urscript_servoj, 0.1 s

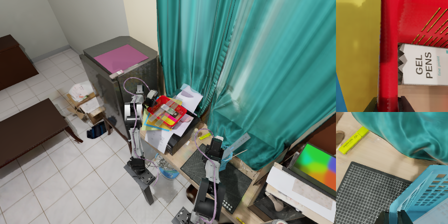R joints 24 93 55 -5 7 -1, 406 -58 279, 71 18 -68, 34 -94 10, 5. L joints 46 121 90 -29 36 26, 420 513 258, 71 -11 -70, 8 -97 24, 10. Camera -160 -187 1264, 45 44 -78, 69 -72 0
servoj([0.4250, 1.6145, 0.9538, -0.0955, 0.1240, -0.0121]) # right
rq_move(240) # right
servoj([0.8017, 2.1047, 1.5695, -0.5046, 0.6329, 0.4463]) # left
rq_move(225) # left

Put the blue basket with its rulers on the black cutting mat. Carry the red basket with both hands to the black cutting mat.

servoj([0.3070, 1.5852, 0.8651, 0.0400, -0.0132, -0.1129]) # right
rq_move(255) # right
servoj([0.7788, 2.0751, 1.5013, -0.4566, 0.5941, 0.4203]) # left
rq_move(255) # left
